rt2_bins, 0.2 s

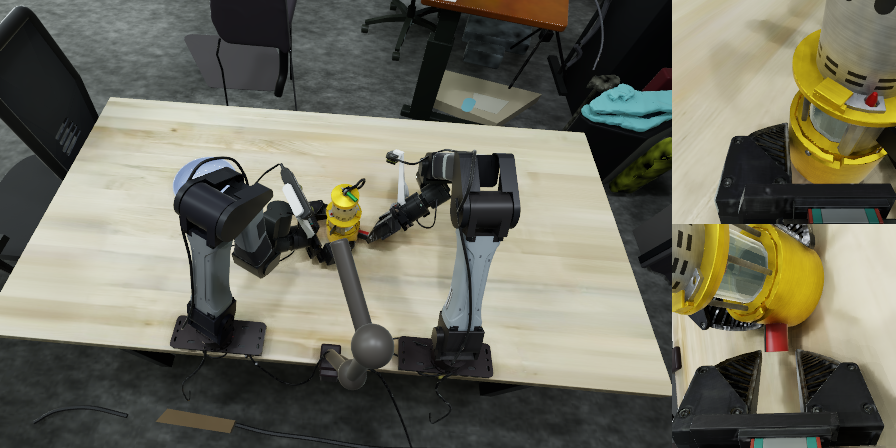R 280 -74 26, -35 75 -56, 70 -18 -69, 32. L 293 -4 28, 47 -81 -33, -86 -50 0, 84. Camera -170 -8 846, 50 3 -87, 9 -100 2

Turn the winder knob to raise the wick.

0 131 130 127 130 125 126 167 128 128 128 128 128 128 48
